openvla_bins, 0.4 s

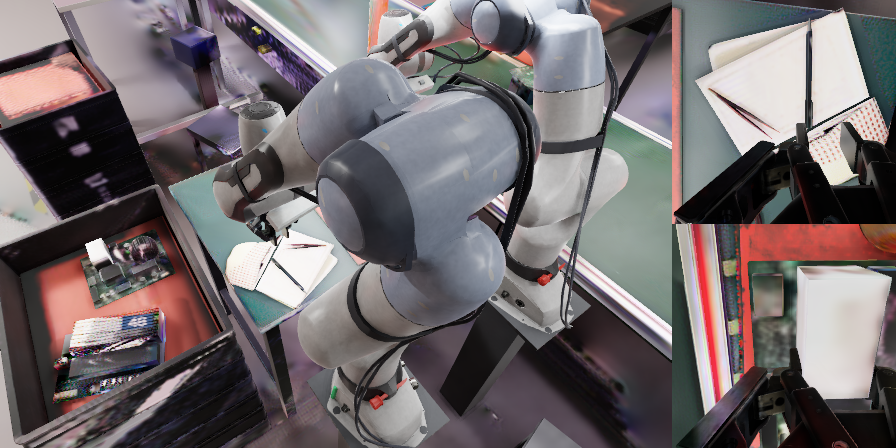R 164 -318 1398, 2 66 75, -83 43 -35, 44. L -129 29 1009, 0 65 76, -74 51 -44, 30. Camera 940, 0 -65 -76

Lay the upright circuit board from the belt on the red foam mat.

128 131 132 127 128 128 9 128 128 128 128 128 128 87
